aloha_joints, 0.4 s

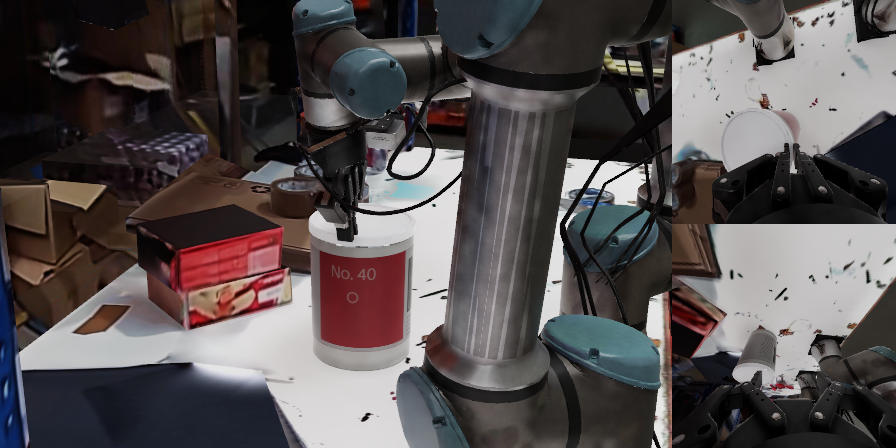R joints -129 -88 -99 -115 116 -144, 251 -406 297, -9 64 -76, -99 -13 0, 87. L joints 38 -98 119 -121 -100 -46, 345 -120 215, -3 -24 -97, 10 96 -24, 9. Camera 6 1125 670, 26 -91 -33, -96 -27 0
[0.668, -1.714, 2.083, -2.114, -1.742, -0.811, 0.11, -2.252, -1.544, -1.720, -2.001, 2.029, -2.517, 1.00]

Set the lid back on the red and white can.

[0.668, -1.712, 2.092, -2.125, -1.743, -0.811, 0.28, -2.252, -1.544, -1.720, -2.001, 2.029, -2.517, 1.00]
